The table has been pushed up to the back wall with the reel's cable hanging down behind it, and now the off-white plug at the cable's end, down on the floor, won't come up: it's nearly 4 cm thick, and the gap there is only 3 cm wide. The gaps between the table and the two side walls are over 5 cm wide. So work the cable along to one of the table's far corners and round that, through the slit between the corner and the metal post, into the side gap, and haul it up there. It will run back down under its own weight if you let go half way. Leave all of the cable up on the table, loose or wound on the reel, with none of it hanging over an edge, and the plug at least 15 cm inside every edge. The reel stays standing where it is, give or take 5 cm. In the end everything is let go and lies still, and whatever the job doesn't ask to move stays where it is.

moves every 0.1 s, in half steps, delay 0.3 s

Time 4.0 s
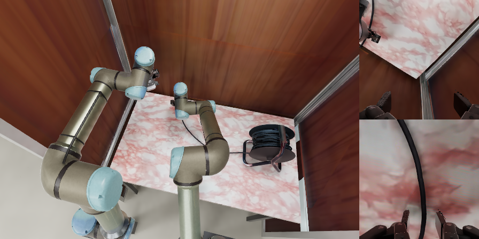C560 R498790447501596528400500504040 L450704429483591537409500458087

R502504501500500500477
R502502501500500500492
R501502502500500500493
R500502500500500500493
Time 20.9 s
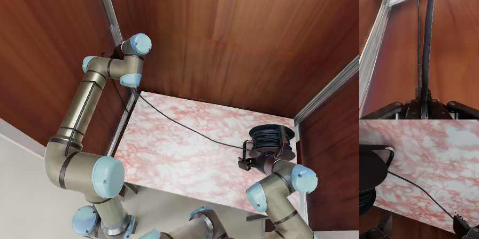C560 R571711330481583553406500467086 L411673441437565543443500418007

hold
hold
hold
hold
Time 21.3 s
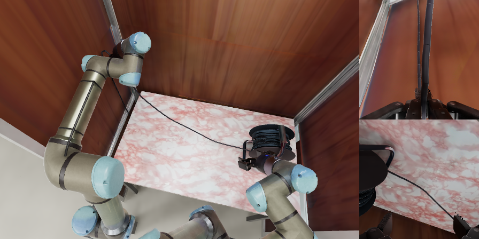C560 R571711330481583553406500467086 L411672441437565543443500418007

hold
hold
hold
hold
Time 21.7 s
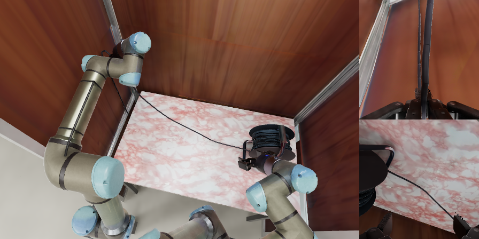C560 R571711330481583553406500467086 L411672441437565543443500418007

L499488498508500498493
L499474496517498493493
L498446492532496487493
L497430488539494484493
L496418487547494482493
L496418487548494480493
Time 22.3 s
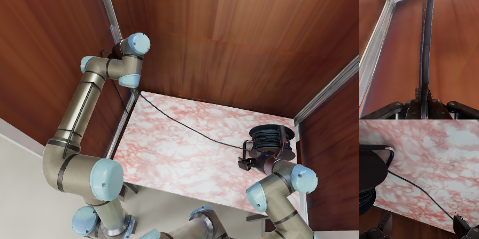C560 R571711330481583553406500467086 L411668441439563549444510418007

L495416485550494479493
L495414485548494480493
L495414485548494480493
L494412487548494480493
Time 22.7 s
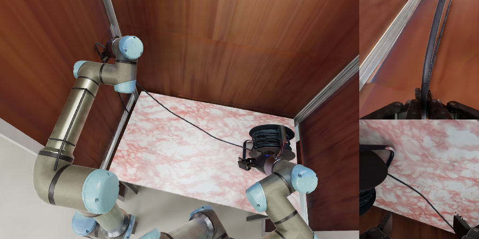C560 R571711330481583553406500467086 L411653438444553564450541424007

L494414485550492479493
L495414485548492480493
L495414483548494480493
L497414484548494480493
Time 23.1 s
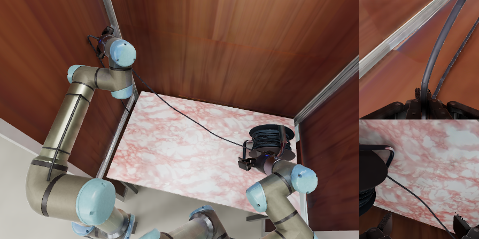C560 R571711330481583553406500467086 L410637436447537576460568439007

L495414485550494479493
L495414485550492479493
L496420487545494483493
L497430488539496484493
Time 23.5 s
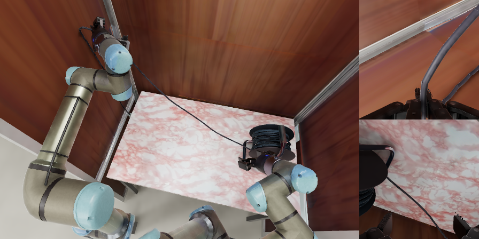C560 R571711330481583553406500467086 L409621432448519583473589462007

L498450492528498488493
L498464494521498492493
L499482498511498495493
L500492500
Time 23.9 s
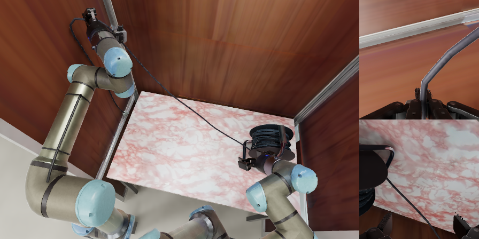C560 R571711330481583553406500467086 L409608430446503584483598486007

hold
hold
hold
hold
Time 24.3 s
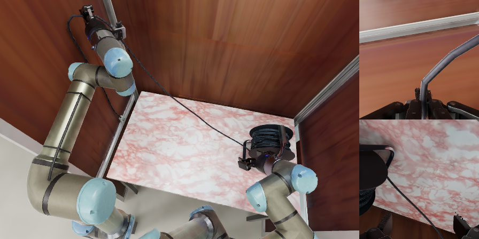C560 R571711330481583553406500467086 L409606429445500584485598491007

hold
hold
hold
hold
